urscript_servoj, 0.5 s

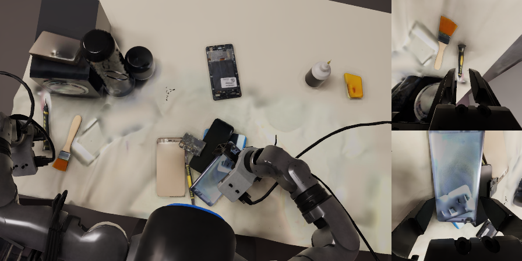R joints -45 -43 49 -2 -25 -24 63, 218 -42 28, -5 44 -90, 42 82 38, 81. L joints -102 103 -124 25 75 -56 16, 178 396 70, 12 4 -99, -33 94 0, 25. Camera 102 9 965, 18 4 -98, 23 -97 0
servoj([-0.7803, -0.7519, 0.8537, -0.0414, -0.4293, -0.4175, 1.1054]) # right
rq_move(1) # right
servoj([-1.7737, 1.7903, -2.1670, 0.4321, 1.3128, -0.9814, 0.2825]) # left
rq_move(176) # left

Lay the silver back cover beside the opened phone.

servoj([-0.7797, -0.7479, 0.8559, -0.0344, -0.4337, -0.4198, 1.1051]) # right
rq_move(139) # right
rq_move(175) # left
